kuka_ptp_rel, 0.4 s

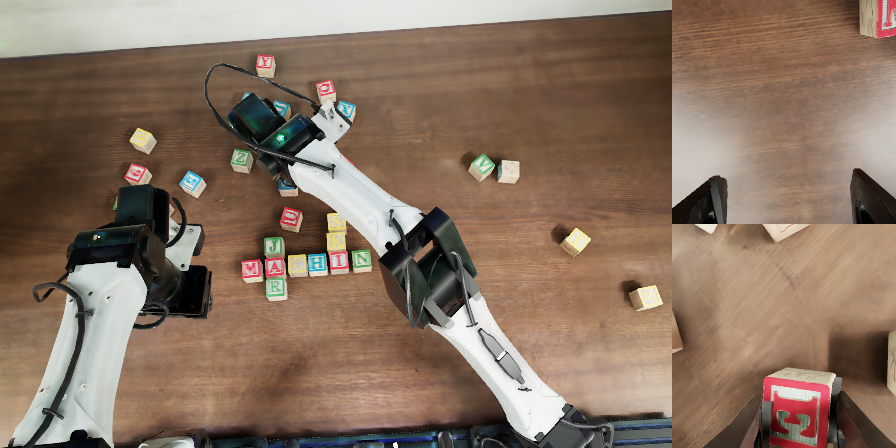R joints 40 153 141 -60 23 84, 488 72 33, 46 -12 -88, -67 -70 -26, 32. L joints 2 80 57 -66 0 8, 225 253 106, -1 -1 -100, -9 -100 1, 60. Camera 47 15 902, 34 2 -94, -5 -100 -4

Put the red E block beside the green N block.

R: PTP_REL {A1 -1.01, A2 -4.34, A3 0.15, A4 -6.50, A5 -5.71, A6 -14.36}
R: GRIP(0.0)
